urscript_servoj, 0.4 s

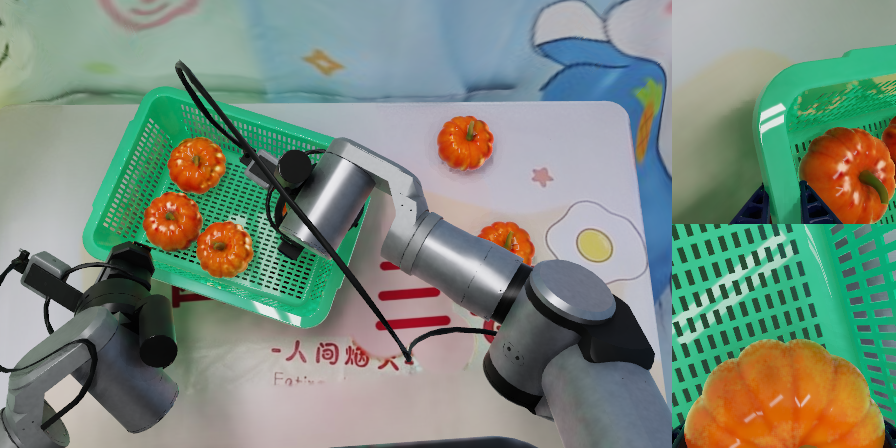R joints -65 -11 55 -57 -43 68 -86, 460 25 33, 27 17 -95, 78 -62 11, 94. L joints -16 53 -37 -125 7 83 -28, 385 283 102, 58 25 -77, 75 -53 40, 18. Camera 167 10 1023, 26 -2 -97, -7 -100 0
servoj([-1.1297, -0.1870, 0.9656, -0.9903, -0.7453, 1.1915, -1.5071]) # right
rq_move(24) # right
servoj([-0.2844, 0.9236, -0.6443, -2.1890, 0.1262, 1.4480, -0.4907]) # left
rq_move(212) # left

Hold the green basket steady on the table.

servoj([-1.1732, -0.2828, 0.9656, -1.2383, -0.7882, 1.3404, -1.3865]) # right
rq_move(25) # right
rq_move(238) # left
